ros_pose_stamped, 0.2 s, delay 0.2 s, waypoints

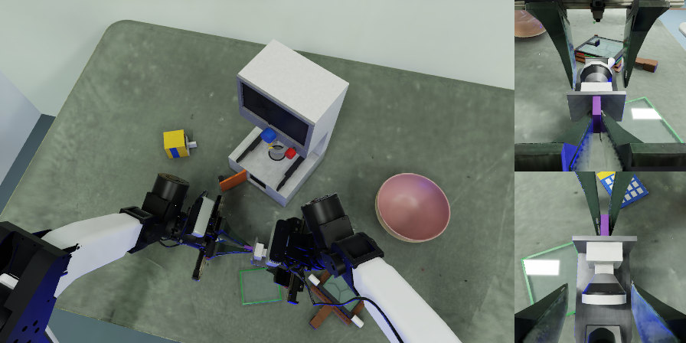R 311 14 62, -4 56 -83, 100 1 -3, 48. L 314 74 63, 0 -94 -35, -100 -1 2, 6. Camera 159 7 787, 40 10 -91, 24 -97 -1
right_pose: {position: {x: 0.3110, y: 0.0136, z: 0.0618}, orientation: {x: -0.675, y: -0.677, z: -0.193, w: 0.219}}
right_gripper: {position: 0.0483}
left_pose: {position: {x: 0.3136, y: 0.0737, z: 0.0628}, orientation: {x: 0.586, y: -0.575, z: 0.399, w: 0.407}}
left_gripper: {position: 0.0059}

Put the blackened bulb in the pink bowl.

right_pose: {position: {x: 0.3146, y: 0.0132, z: 0.0631}, orientation: {x: -0.676, y: -0.678, z: -0.198, w: 0.211}}
right_gripper: {position: 0.0463}
left_pose: {position: {x: 0.3131, y: 0.0738, z: 0.0628}, orientation: {x: 0.589, y: -0.574, z: 0.402, w: 0.403}}
left_gripper: {position: 0.0000}
